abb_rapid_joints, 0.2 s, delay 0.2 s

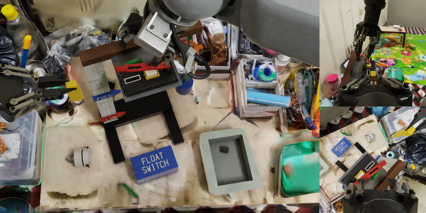R joints 58 58 -79 97 20 1 -66, 489 -6 451, 15 28 -95, 45 84 32, 52. L joints -7 -7 41 -115 -68 15 44, 422 111 476, 25 -87 -42, -96 -28 0, 12. Camera 121 -30 1148, 36 -2 -93, -4 -100 0
T_ROB_R: MoveAbsJ [58.5,58.2,-78.7,97.2,19.8,0.5,-65.7], vmax, fine, tool0;
T_ROB_R: g_MoveTo 52.2;
T_ROB_L: MoveAbsJ [-6.8,-6.6,41.3,-114.6,-67.8,15.4,44.1], vmax, fine, tool0;
T_ROB_L: g_MoveTo 11.7;

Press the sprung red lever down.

T_ROB_R: MoveAbsJ [57.5,58.8,-79.1,97.6,19.3,0.1,-64.7], vmax, fine, tool0;
T_ROB_R: g_MoveTo 51.2;
T_ROB_L: g_MoveTo 0.0;
